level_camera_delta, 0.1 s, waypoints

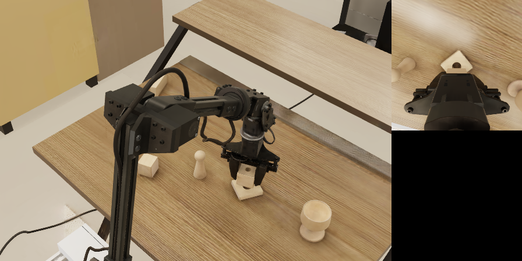R 91 672 624, -1 100 -1, 93 0 -36, 31. Camera 722, 0 67 74, 100 0 0

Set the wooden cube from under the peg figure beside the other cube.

R500498500501500499488
